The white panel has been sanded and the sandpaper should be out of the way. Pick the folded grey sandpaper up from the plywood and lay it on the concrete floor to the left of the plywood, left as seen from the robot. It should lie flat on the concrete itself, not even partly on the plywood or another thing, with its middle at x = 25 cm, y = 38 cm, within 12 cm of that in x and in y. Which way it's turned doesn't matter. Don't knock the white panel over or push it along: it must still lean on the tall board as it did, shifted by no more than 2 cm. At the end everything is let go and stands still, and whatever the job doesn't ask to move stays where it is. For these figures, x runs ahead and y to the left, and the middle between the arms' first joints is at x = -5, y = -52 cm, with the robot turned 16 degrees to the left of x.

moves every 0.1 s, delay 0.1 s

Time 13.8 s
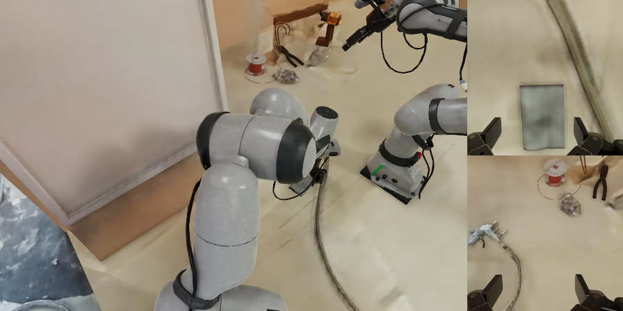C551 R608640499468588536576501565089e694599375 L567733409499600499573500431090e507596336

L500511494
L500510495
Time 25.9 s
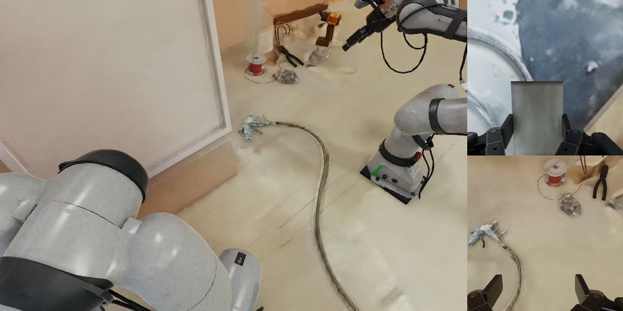C551 R608640499468588536576501565089e694599375 L352720305499600498525503597061e449584291

L463522525502500498490
L463528526502500498490
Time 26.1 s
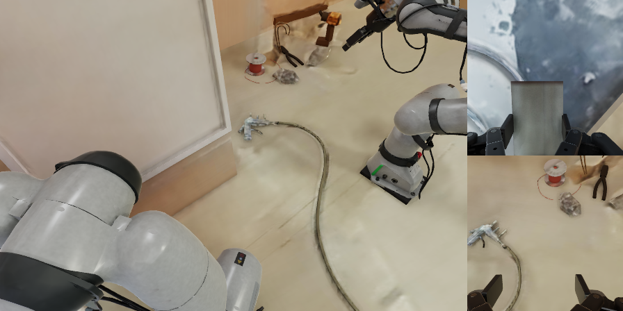C551 R608640499468588536576501565089e694599375 L347721308498600498525503597061e445587293

L463532526503499498490
L462534527503499498490
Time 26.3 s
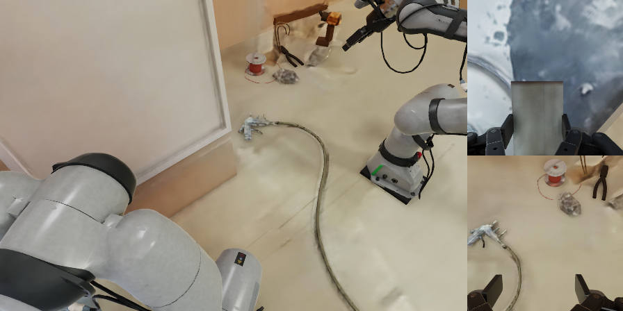C551 R608640499468588536576501565089e694599375 L344724311498600498525503597061e441591295

L467531523502499498490
L471532521502500498490
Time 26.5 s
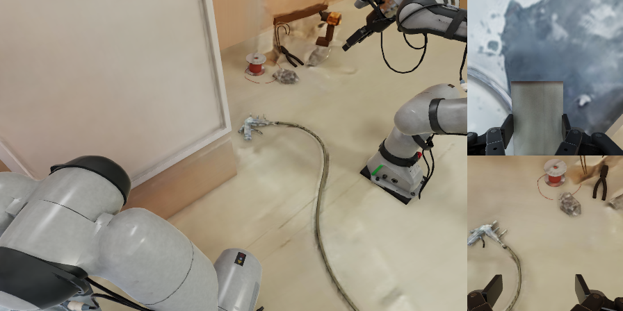C551 R608640499468588536576501565089e694599375 L339728314498600498525503597061e438594297

L476530518502500498490
L479528516503499498490
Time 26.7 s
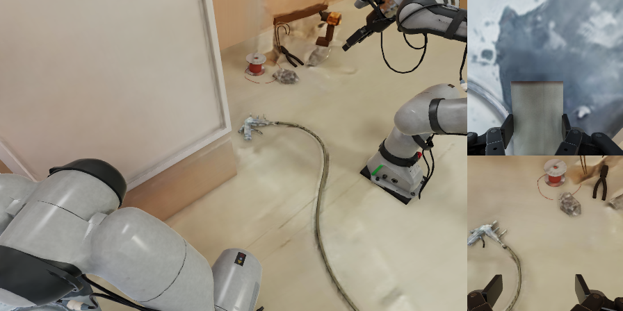C551 R608640499468588536576501565089e694599375 L337731315498600497525503597061e435598298

L482526515503499498490
L484524514503499498490
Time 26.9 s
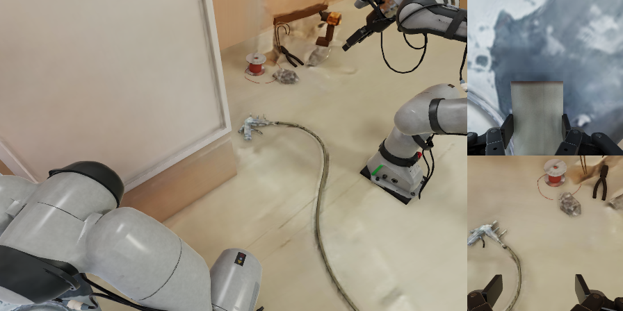C551 R608640499468588536576501565089e694599375 L335733316498600497525503597061e433600299

L486521513503499498490
L487520512503499498490
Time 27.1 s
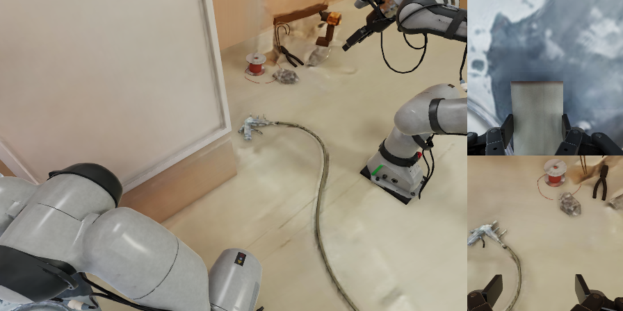C551 R608640499468588536576501565089e694599375 L333735317498600497525503597061e431602300

L488519512503500498490
L489518512503500498490
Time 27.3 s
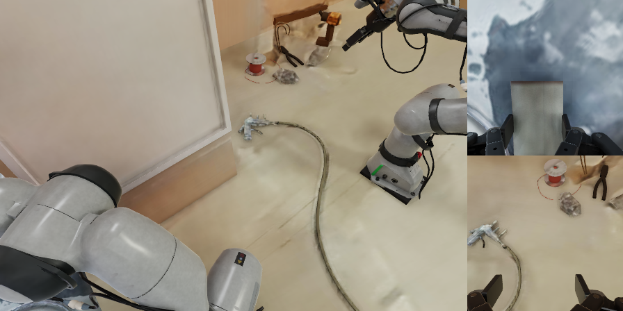C551 R608640499468588536576501565089e694599375 L332736318498600497525503597061e430603300

L489519512503500497490
L491517510503499497490
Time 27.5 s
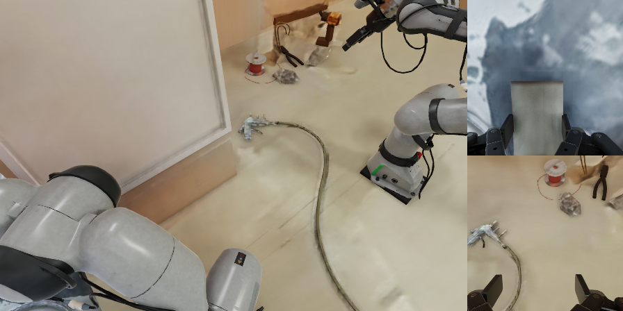C551 R608640499468588536576501565089e694599375 L332737318498600497525503597061e430604300

L492515509503499498490
L493513508503499498490
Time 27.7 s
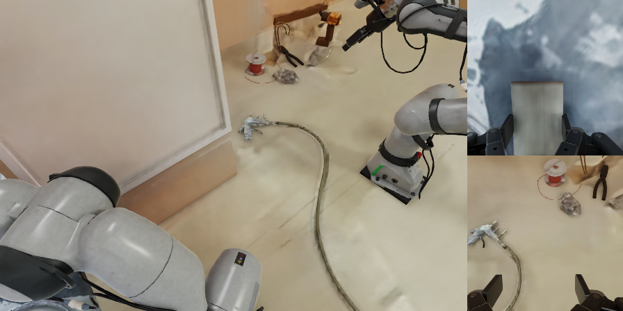C551 R608640499468588536576501565089e694599375 L331738319498600497525503597061e429605301

L495511508503499498490
L495511508503499498490
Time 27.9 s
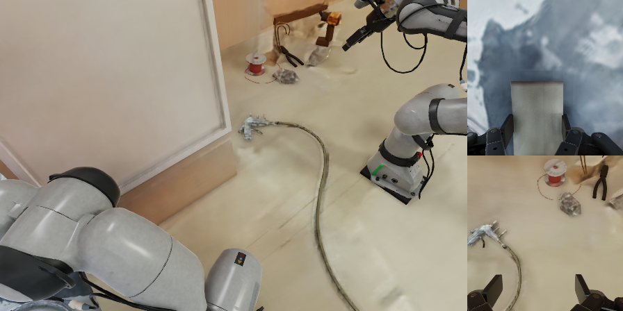C551 R608640499468588536576501565089e694599375 L331738319498600497525503597061e429606301

L495511508503499498490
L495510506503500498490
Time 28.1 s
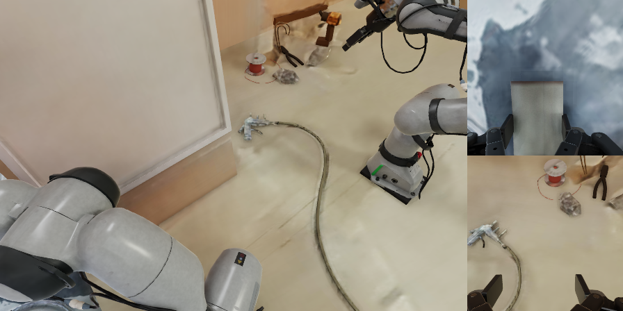C551 R608640499468588536576501565089e694599375 L331739320499600498524502597061e428607301

L496508504
L497505502
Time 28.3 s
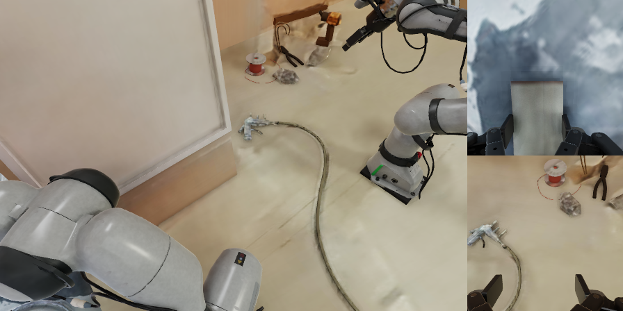C551 R608640499468588536576501565089e694599375 L330741321500600499523501597061e427608301

hold
L500498498
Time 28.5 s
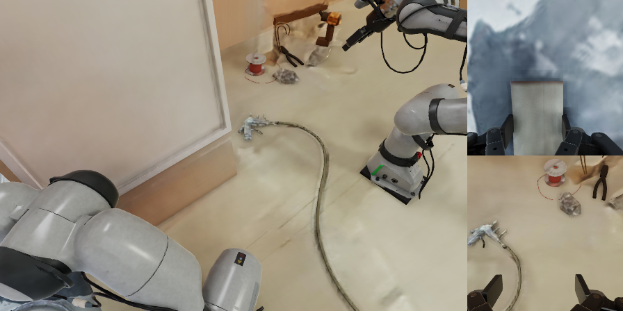C551 R608640499468588536576501565089e694599375 L329742321500600499524500597061e427609301

L501496498
L502496499
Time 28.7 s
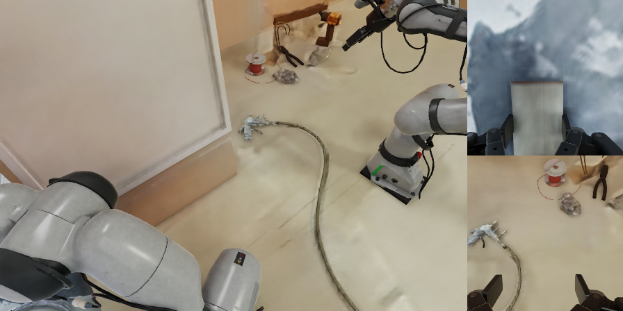C551 R608640499468588536576501565089e694599375 L329742321500600500524500597061e426610301

L503497500
L503497501
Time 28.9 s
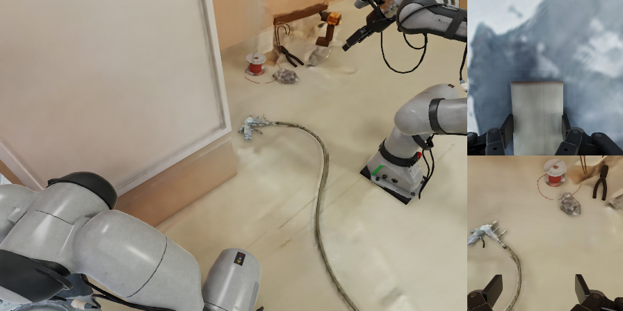C551 R608640499468588536576501565089e694599375 L329742320500600500525500597061e426610301

L503497500
L503497500
L503497499
L503497499
L503498499
